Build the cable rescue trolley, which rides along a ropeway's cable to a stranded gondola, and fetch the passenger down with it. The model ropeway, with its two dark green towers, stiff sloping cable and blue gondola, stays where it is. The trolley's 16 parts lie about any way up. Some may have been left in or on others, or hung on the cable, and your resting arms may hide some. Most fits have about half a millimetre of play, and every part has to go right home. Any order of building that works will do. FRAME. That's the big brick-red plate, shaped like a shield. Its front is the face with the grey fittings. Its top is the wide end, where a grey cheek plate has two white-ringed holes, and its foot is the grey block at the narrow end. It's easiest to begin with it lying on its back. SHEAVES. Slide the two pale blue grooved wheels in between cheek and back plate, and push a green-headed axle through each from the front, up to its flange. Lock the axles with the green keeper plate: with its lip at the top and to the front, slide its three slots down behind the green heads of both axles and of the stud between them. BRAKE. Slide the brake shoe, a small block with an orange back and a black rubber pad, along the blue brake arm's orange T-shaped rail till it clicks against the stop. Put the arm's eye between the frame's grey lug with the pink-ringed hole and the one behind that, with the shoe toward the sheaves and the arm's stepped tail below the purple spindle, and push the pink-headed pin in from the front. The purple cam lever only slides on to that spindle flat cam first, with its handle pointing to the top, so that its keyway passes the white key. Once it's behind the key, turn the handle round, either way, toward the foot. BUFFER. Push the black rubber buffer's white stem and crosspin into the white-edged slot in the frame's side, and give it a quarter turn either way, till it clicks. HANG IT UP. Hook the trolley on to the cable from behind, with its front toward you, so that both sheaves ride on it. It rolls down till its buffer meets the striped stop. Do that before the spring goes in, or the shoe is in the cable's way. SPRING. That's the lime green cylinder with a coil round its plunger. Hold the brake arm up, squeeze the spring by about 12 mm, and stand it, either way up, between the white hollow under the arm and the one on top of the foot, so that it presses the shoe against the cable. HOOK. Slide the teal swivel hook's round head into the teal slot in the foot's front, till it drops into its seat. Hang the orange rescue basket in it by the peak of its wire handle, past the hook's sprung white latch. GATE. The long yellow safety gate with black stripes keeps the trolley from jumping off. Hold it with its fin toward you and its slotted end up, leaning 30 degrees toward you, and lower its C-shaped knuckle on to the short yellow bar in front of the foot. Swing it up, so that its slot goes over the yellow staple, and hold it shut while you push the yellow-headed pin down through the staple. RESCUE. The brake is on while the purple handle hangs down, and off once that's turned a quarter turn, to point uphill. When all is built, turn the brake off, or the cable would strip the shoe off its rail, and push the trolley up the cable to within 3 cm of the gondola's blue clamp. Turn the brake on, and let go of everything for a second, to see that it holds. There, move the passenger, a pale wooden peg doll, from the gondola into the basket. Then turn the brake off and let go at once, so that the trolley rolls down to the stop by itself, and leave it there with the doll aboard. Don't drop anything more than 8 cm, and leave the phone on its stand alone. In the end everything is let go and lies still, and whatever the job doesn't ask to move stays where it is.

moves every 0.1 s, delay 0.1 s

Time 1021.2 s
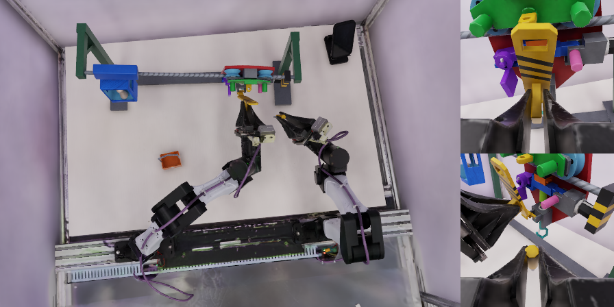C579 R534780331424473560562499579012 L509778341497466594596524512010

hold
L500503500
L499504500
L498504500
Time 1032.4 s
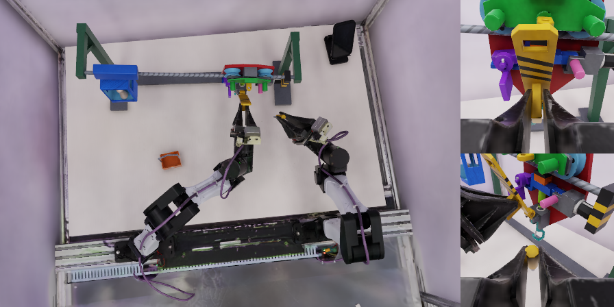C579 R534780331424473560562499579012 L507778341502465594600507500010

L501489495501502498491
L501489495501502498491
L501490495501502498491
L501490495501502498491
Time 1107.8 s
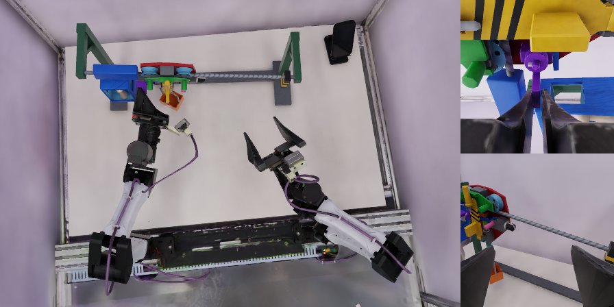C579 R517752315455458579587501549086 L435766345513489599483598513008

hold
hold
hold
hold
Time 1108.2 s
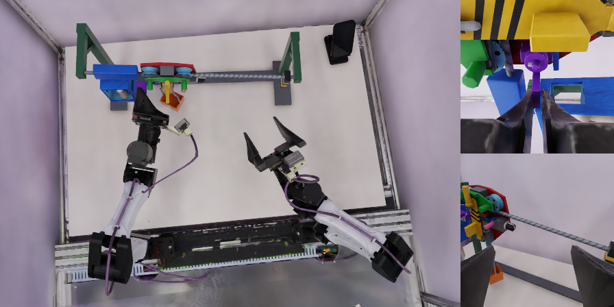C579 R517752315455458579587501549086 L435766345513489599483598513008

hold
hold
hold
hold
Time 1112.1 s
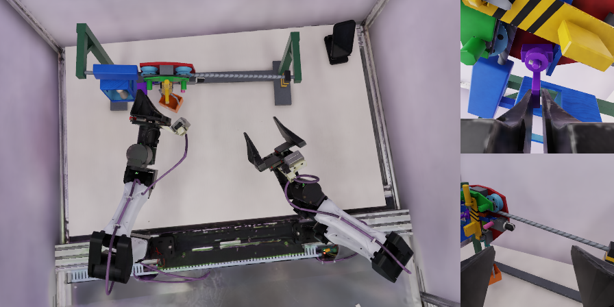C579 R517752315455458579587501549086 L435768345513483598528595513008

L504505503501503472500
L504505504501503472500
L504505504501503472500
L503505504501503472500
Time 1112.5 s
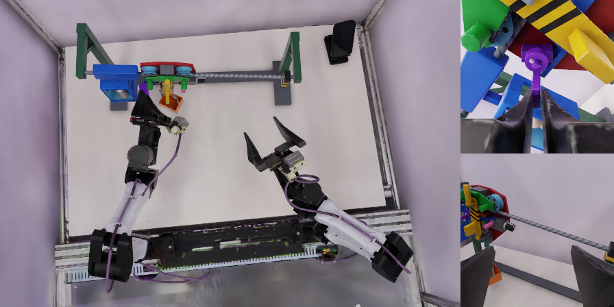C579 R517752315455458579587501549086 L436770345512480597550586511008

L503504504501503472500
L503504504501503472500
L504504504501502472500
L504503504501502472500
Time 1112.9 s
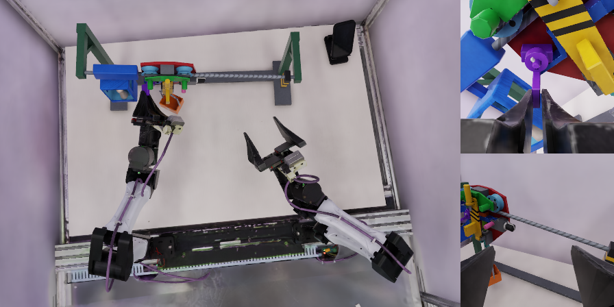C579 R517752315455458579587501549086 L437771345509477597572569509008

L504503504501502472500
L503502504501503472500
L503502504501502472500
L503502504502502472500
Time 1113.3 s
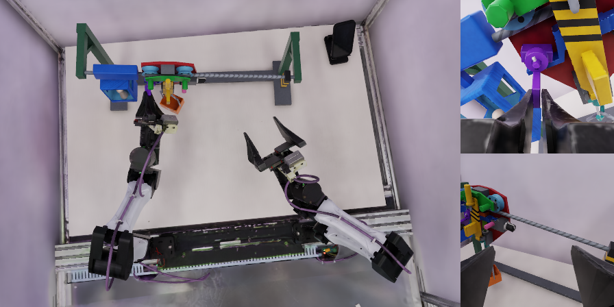C579 R517752315455458579587501549086 L438772345507476597587549506008

L504502505502502472500
L504501505502502472500
L504501504501502472500
L503500504501501479500
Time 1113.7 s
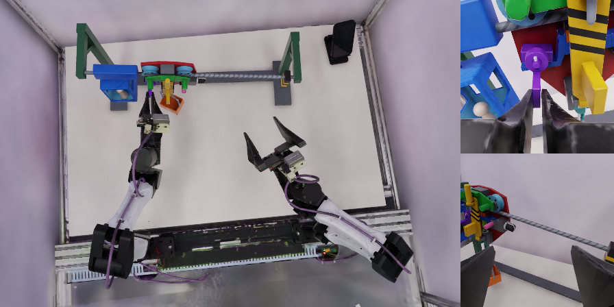C579 R517752315455458579587501549086 L439772345503474597595530505008

L501500504501500486500
L500499504501500492500
L500499504501499495500
L500500504501499496500
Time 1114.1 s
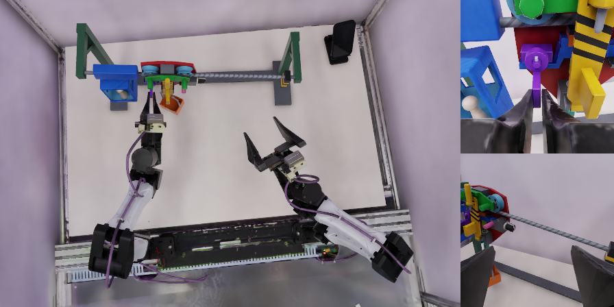C579 R517752315455458579587501549086 L440772345502474597598518503008

L500499504501499497500
L499499504
L499499504
L499499503
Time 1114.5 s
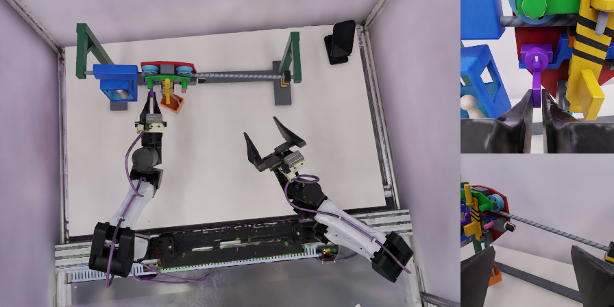C579 R517752315455458579587501549086 L440773346501473596599515503008

L499499502
L499499502
L499499502
L499499502
L499499501
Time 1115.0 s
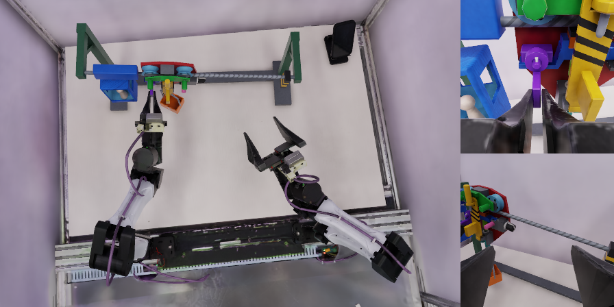C579 R517752315455458579587501549086 L440773346500472596599514504008

hold
hold
hold
hold
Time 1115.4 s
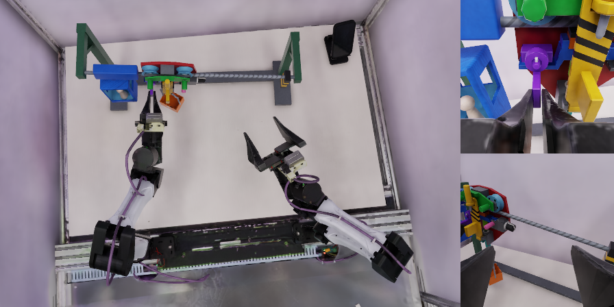C579 R517752315455458579587501549086 L440773346500473596599514504008

hold
hold
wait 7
L500499500500500500516
L500499500500500500516
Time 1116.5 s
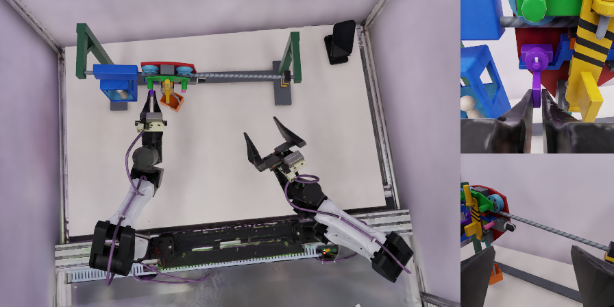C579 R517752315455458579587501549086 L440772346500473596599514504009

L501500500500500500514
L503504499
L503506499
L503506499
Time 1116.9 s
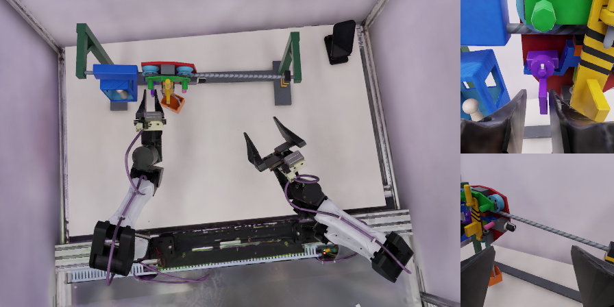C579 R517752315455458579587501549086 L439771347498472596599514506023

L502505499
L502510484
L502513473
L502514465
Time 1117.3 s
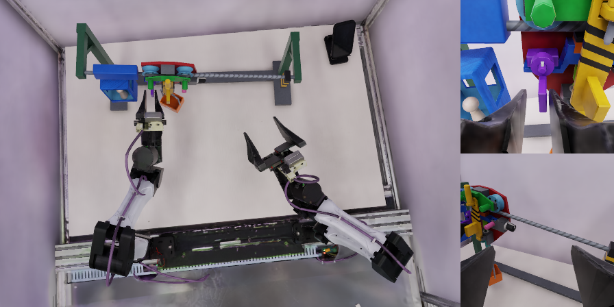C579 R517752315455458579587501549086 L439774344499475597599515505023

L502503474
L501499478
L500502482
L501505481
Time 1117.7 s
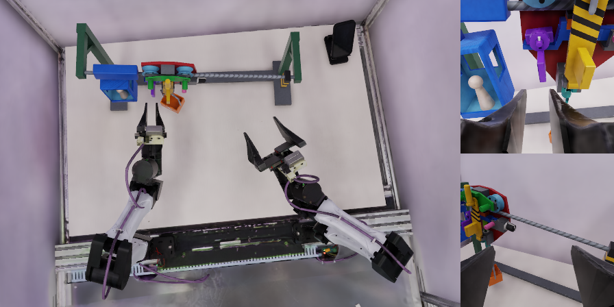C579 R517752315455458579587501549086 L440775337500474597599515504023

L500503482
L500500485
L500501487
L500501488
